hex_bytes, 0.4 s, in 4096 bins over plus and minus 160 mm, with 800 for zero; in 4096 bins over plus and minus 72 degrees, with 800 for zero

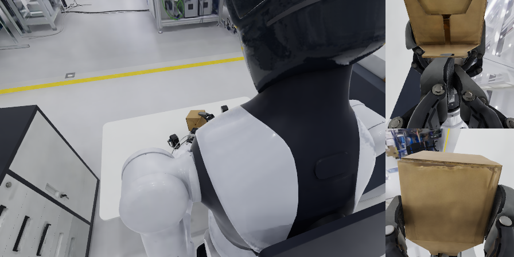R 42 722 678, -78 30 56, 22 95 -20, 88. L 36 698 598, 32 19 93, -19 -95 26, 0. Camera 888, 0 76 65, 100 0 0

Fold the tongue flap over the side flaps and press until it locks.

80080080080080080049196A8018F77FE803802FFF
